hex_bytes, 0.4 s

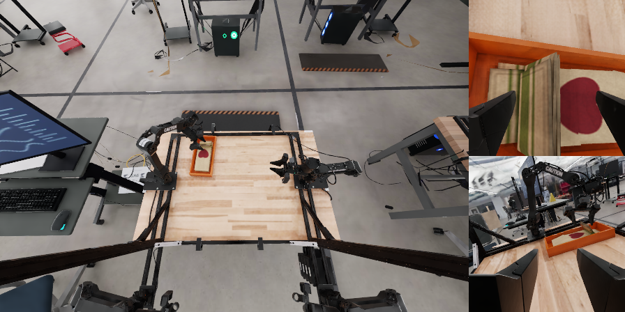R 203 820 315, -98 0 18, 17 27 95, 35. L -236 950 528, 54 81 -22, -5 -24 -97, 75. Camera 1029, -1 91 42, 100 2 0

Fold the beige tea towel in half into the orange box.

8008008008008008008B28795BF7668FA7F88A80BE
